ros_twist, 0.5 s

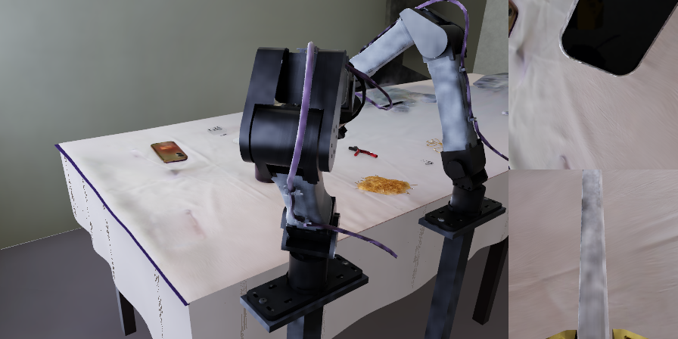R 311 -42 113, -14 87 -47, 90 -8 -42, 10. L 217 101 166, 78 -10 -61, -59 -44 -68, 92. Camera -417 617 448, 77 -52 -38, -56 -83 0

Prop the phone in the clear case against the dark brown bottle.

right_twist: {linear: {x: 0.081, y: -0.027, z: -0.064}, angular: {x: 0.05, y: -0.11, z: 0.06}}
right_gripper: {position: 0.000}
left_twist: {linear: {x: 0.012, y: 0.067, z: 0.024}, angular: {x: -0.30, y: 0.30, z: 0.45}}
left_gripper: {position: 0.093}
